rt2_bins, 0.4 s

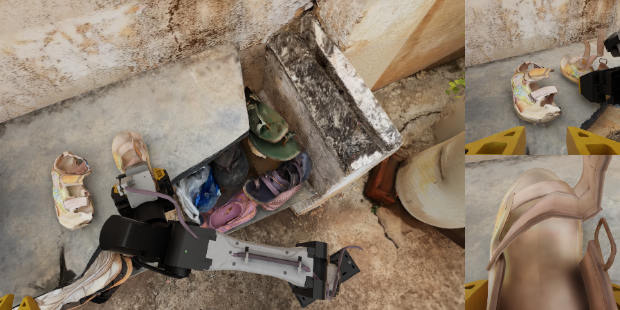R 412 86 25, 93 -6 -37, -11 -99 -11, 62. L 270 317 140, 83 -54 -11, -55 -84 -2, 25. Camera 147 -12 650, 32 -16 -93, -48 -87 -2

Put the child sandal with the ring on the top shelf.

0 126 128 128 128 128 128 42 128 128 128 128 128 128 189
